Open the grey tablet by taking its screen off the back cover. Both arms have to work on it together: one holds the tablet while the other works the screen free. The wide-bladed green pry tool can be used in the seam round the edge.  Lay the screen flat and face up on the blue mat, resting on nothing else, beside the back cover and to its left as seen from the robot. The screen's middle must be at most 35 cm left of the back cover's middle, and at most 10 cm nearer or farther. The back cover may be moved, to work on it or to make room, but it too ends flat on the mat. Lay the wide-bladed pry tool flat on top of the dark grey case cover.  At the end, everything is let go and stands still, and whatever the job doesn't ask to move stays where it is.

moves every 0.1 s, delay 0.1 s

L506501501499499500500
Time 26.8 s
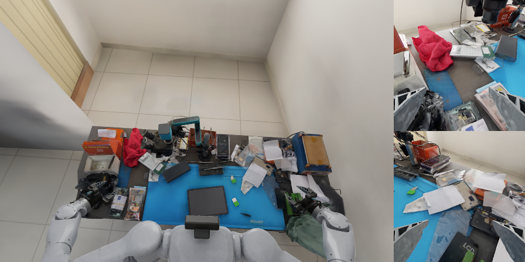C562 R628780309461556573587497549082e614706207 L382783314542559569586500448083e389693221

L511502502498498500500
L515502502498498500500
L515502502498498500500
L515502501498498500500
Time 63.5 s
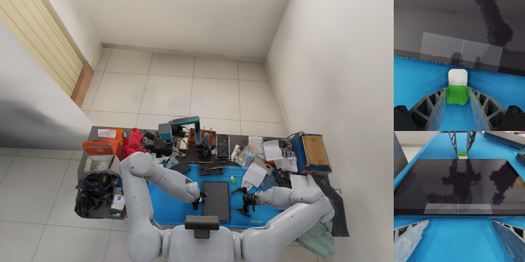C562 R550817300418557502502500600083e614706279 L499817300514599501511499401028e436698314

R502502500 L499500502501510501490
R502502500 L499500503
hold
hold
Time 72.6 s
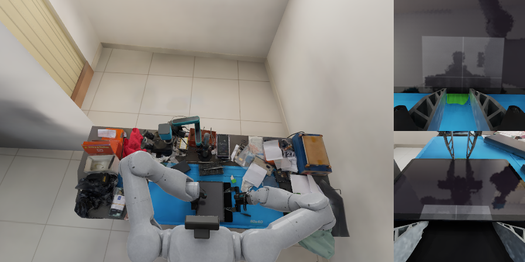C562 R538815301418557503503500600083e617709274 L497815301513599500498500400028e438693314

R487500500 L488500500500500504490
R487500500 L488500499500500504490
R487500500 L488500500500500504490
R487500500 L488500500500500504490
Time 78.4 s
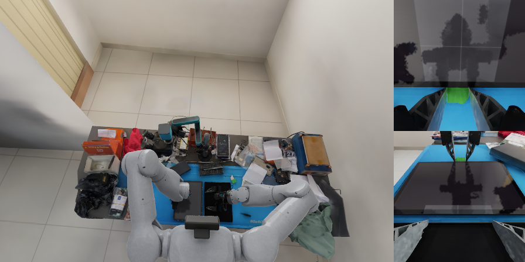C562 R512814301418557502503501600083e608713288 L462818302480598501498500400028e445683312

R510492501 L487499500
R509493501 L488497500500499498490
R509494500 L490496500500499496490
R507496500 L491496500500499496490
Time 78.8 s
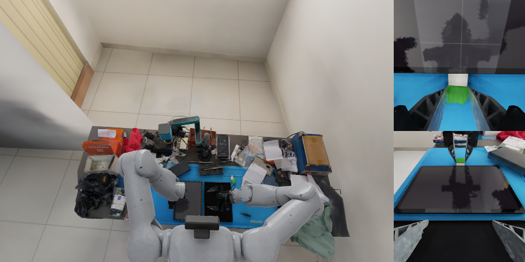C562 R514811301418557503503500600083e610711285 L458817302482598501498500400028e441681311

R508491500 L492491500500500491490
R509486500 L492485500500500486490
R509483501 L492480501500498485490
R509483502 L494479502500498485490
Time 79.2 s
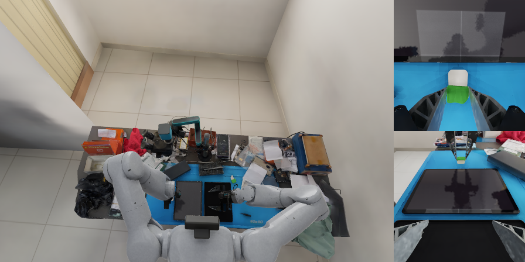C562 R517806301418557502503501600083e613708281 L456813302498600500497499400028e432675306

R506490502 L496488502501499492490
R503497502 L496496502e489498492
R502501500 Le494501497
R502502499
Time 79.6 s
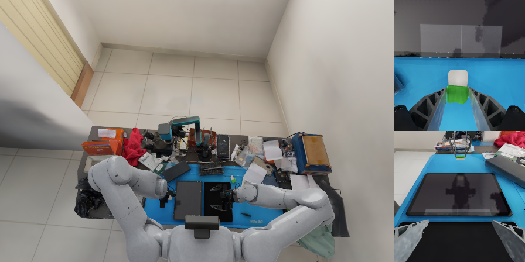C562 R518802301418557503503500600083e615705277 L455809302508600500498500400028e424670299

R502502500
R502502500
R502501500
R502501500
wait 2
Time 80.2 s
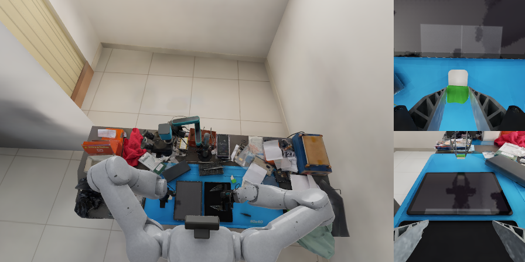C562 R519803301418557503503500600083e615705277 L455809302508600500498500400028e423671299

hold
L502500503500498499490e499501500
L506502512502495499490e497505501
L511504525505490499490e496510504
L516505535507485498490e495514506
L518504542507482497490e494518507
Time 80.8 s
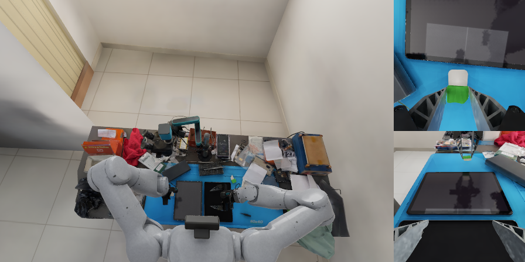C562 R519803301418557503503500600083e615705277 L458809309509599505509505401028e422673300

L519503546507479497490e493521507
L519502547506475497490e492524507
L517501544504473497490e491525506
L514500540502473497490e491526505
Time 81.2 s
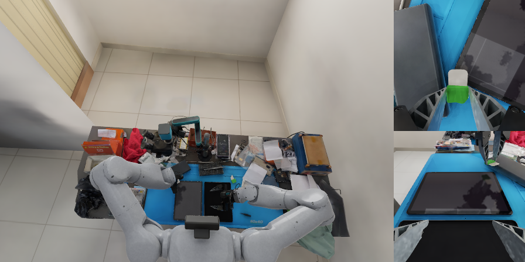C562 R519803301418557503503500600083e615705277 L466810327509598517541512410028e420681302

L512499535499473496490e491525504
L509498528497474496490e492524502
L506497522496476496490e492522501
L505497515495479496490e493519500
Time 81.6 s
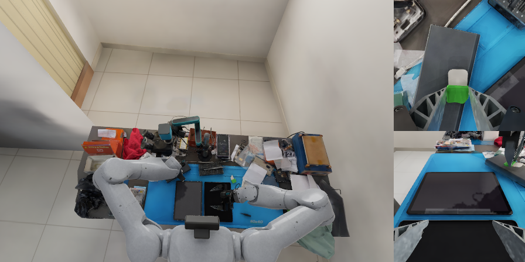C562 R519803301418557503503500600083e615705277 L470809340506598518573508432028e416690304

L503498511495482496490e494516499
L502499508496487497490e496512499
L501500504497493498490e498508500
L500500502499497499490e499504500
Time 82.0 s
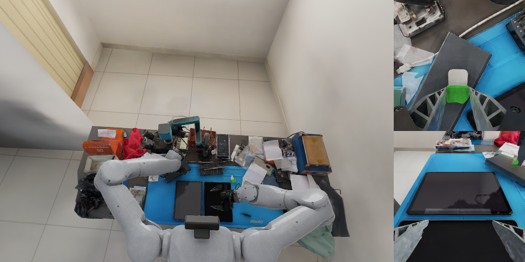C562 R519803301418557503503500600083e615705277 L472808343507599513586500449028e414696303

hold
hold
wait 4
L500502500
L500503501
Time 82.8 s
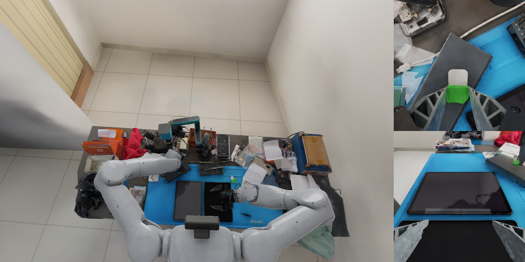C562 R519803301418557503503500600083e615705277 L472808344507599512587500451028e414696303

L500504501
L501504502
L501502501
L501502501
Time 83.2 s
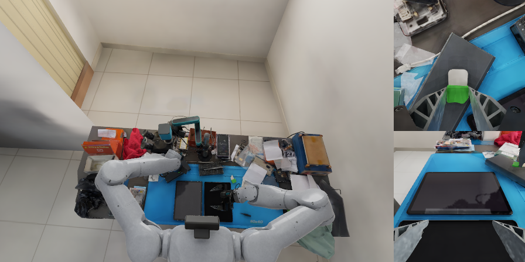C562 R519803301418557503503500600083e615705277 L471809344507599512587500451028e414697304

L501503501
L501504501
L501504502
L501503501
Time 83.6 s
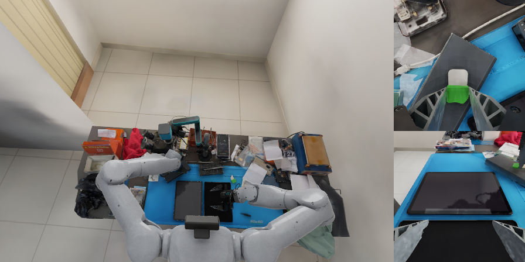C562 R519803301418557503503500600083e615705277 L471811345507599512587500451028e415698304

L501503501
L501503500
L501503500
L500503499
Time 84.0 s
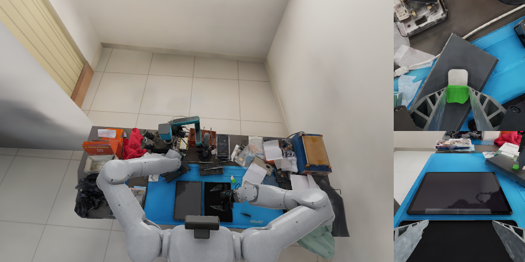C562 R519803301418557503503500600083e615705277 L472812345507599512587500451028e415699305

L500503499
L500503498
L499503498
L499503497
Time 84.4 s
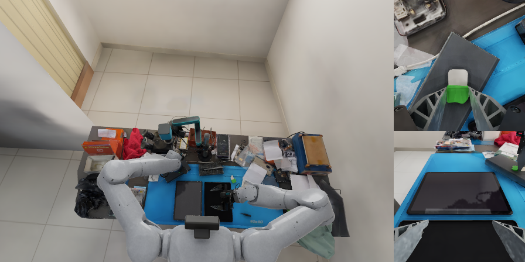C562 R519803301418557503503500600083e615705277 L472813345507599512587500451028e415699305

L499503497
L499504496
L500500500
hold
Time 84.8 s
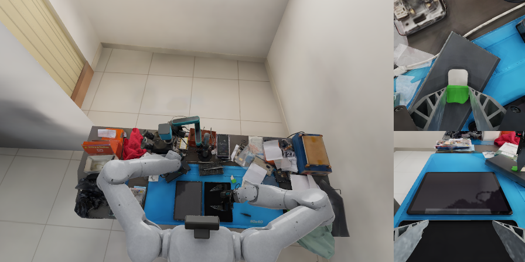C562 R519803301418557503503500600083e615705277 L471813345507599513587500451028e415699305

hold
hold
L500500500500500500518
L500500500500500500518
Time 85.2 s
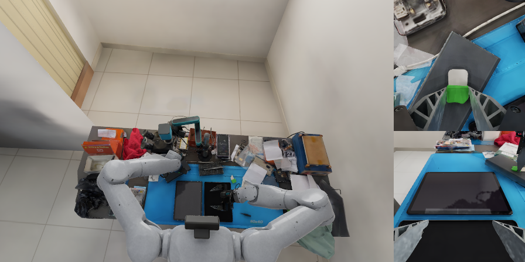C562 R519803301418557503503500600083e615705277 L471813345507599512587500451029e415699305

L500501499500500500515
hold
hold
hold
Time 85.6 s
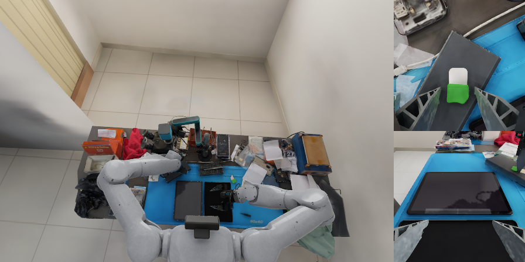C562 R519803301418557503503500600083e616705275 L471813345507599512587500451044e414698304

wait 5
R513485500 L496481493
R526469500 L493462486
R531459505 L486455482
R531457508502503501500 L481458476
R530456509503503502500 L478461473
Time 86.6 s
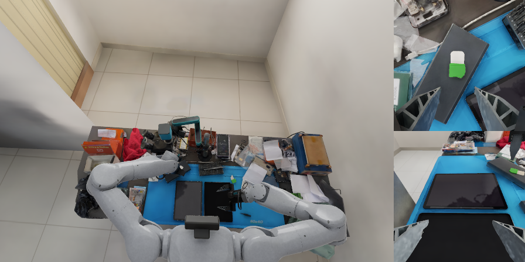C562 R530793298419559499501503600083e621705258 L467800338507599512587500450044e407692297

R528454511504503503500 L479460473
R527453512504504504500 L479460473
R530457507502503502500 L480460474
R518477504501503501500 L489476486e486496468
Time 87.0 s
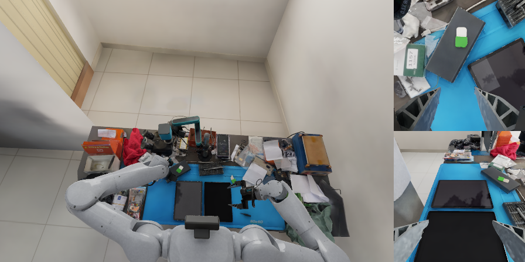C562 R542776300419558501501501600083e621721229 L458785326506599511587500450044e395688281

R506492503 L498491498e496495488
L499498501
hold
hold
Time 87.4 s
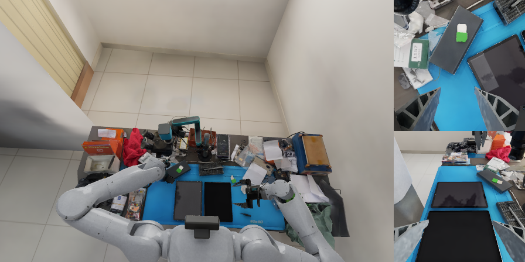C562 R545772301418558503504500600083e620723225 L456781324507599512587499451044e392688274

hold
hold
hold
hold
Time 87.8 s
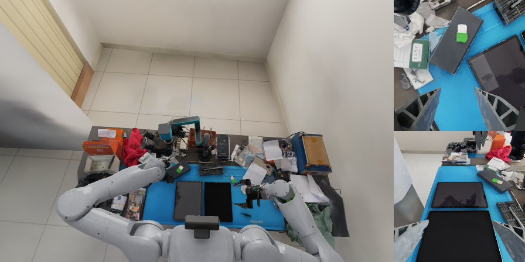C562 R545772300418558503504500600083e620723225 L456781324507599512587500451044e392688274

hold
hold
hold
hold
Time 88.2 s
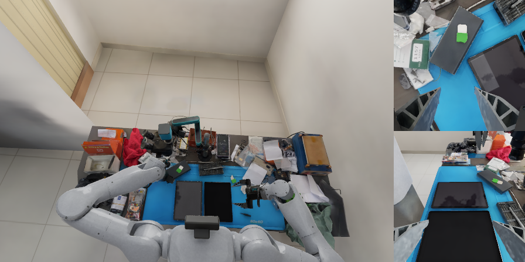C562 R545772300418557503504500600083e620723225 L456781324507599512587500451044e392687274

hold
hold
hold
hold
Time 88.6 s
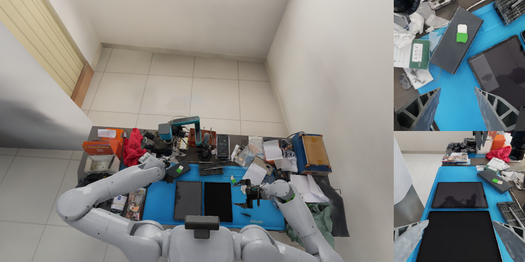C562 R545772300418557503504500600083e620723225 L456781324507599512587500451044e392687274

done
